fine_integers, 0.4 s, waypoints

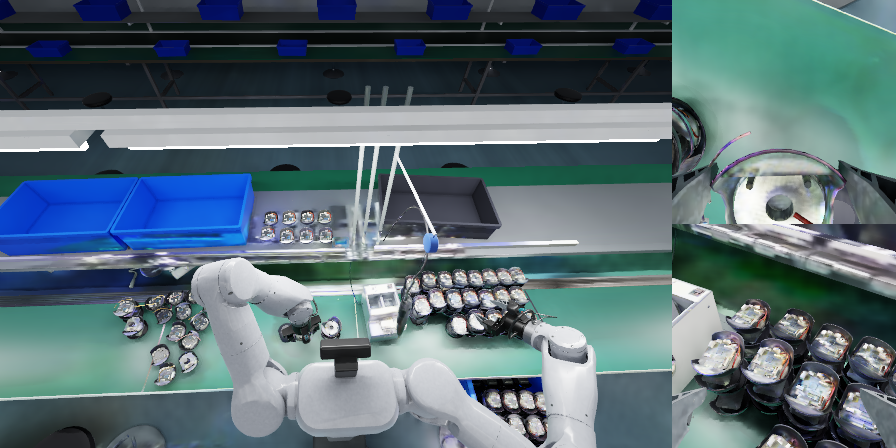R 256 -502 295, 72 38 -57, 49 -87 4, 82. L 243 134 129, -10 -3 -99, -36 93 1, 66. Camera -112 36 1226, 63 -3 -77, -4 -100 1
25608,-50223,29481,-25270,-6942,-13314,8221,24287,13381,12895,5549,-29909,155,6621

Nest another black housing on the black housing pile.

25607,-50223,29481,-25270,-6942,-13314,8221,28717,4322,15661,5330,-30074,250,5948
